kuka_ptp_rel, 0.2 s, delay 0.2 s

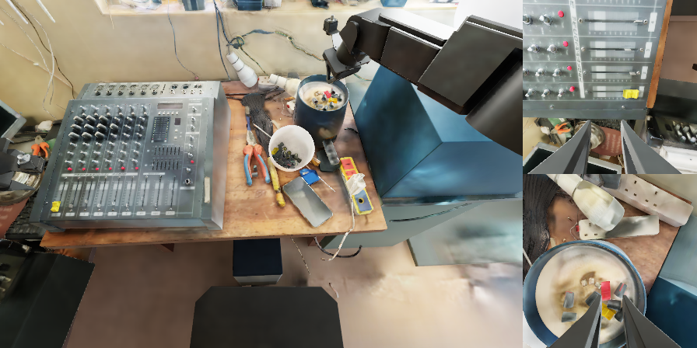R joints -68 18 75 -42 -67 1 61, 771 -173 189, 31 9 -95, 42 -91 5, 20. L joints 18 -73 -24 88 3 -72 -19, 447 502 189, 20 -1 -98, -98 -2 -20, 30. Torso joints 20. Base. Camera 220 24 611, 50 0 -87, 0 -100 0

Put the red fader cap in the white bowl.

R: PTP_REL {A1 0.32, A2 -0.43, A3 0.13, A4 1.15, A5 0.13, A6 0.46, A7 -0.76}
R: GRIP(20.0)
L: GRIP(31.2)
